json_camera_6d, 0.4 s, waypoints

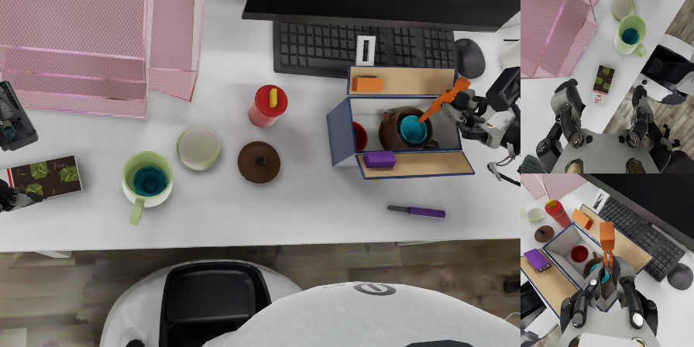R 339 -126 841, -73 -48 49, 66 -69 31, 12. L -319 -9 617, 28 -11 95, 52 85 -6, 88. Camera 851, 24 -21 -95
{"right": {"position": [0.339, -0.126, 0.841], "rotation": [-0.192, -0.549, -0.813, 0.658, -0.687, 0.308], "gripper": 0.012}, "left": {"position": [-0.319, -0.009, 0.617], "rotation": [0.807, -0.513, -0.293, 0.520, 0.852, -0.057], "gripper": 0.088}}

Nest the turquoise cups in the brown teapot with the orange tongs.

{"right": {"position": [0.335, -0.123, 0.851], "rotation": [-0.192, -0.550, -0.813, 0.656, -0.688, 0.310], "gripper": 0.000}, "left": {"position": [-0.319, -0.009, 0.616], "rotation": [0.807, -0.513, -0.294, 0.521, 0.852, -0.057], "gripper": 0.088}}
